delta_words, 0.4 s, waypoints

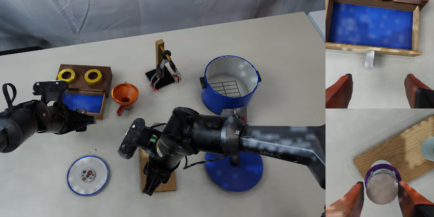R -10 641 232, -19 98 8, 42 1 91, 35. L -238 672 366, 6 89 46, 100 -7 0, 57. Camera 743, 0 86 52, 100 0 0

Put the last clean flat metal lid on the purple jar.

R right 0 tipaway 0 close 11 L left 11 down 11 away 12 cw 4 tipleft 4 open 1
